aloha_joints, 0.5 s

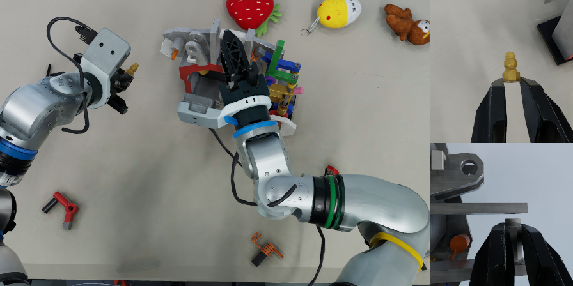R joints -77 -49 72 -31 -15 67 -5, 392 -60 247, 95 27 14, -16 4 99, 14. L joints -67 59 -36 5 -57 66 -3, 417 114 118, 64 -29 -71, -56 -81 -16, 14. Camera 80 -42 663, 36 0 -93, 0 -100 0
[-1.164, 1.028, -0.624, 0.083, -0.996, 1.157, -0.047, 0.17, -1.336, -0.851, 1.260, -0.549, -0.269, 1.168, -0.086, 0.17]

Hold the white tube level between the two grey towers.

[-1.300, 1.152, -0.793, -0.030, -0.760, 0.895, -0.392, 0.00, -1.335, -0.856, 1.261, -0.544, -0.270, 1.163, -0.088, 0.00]
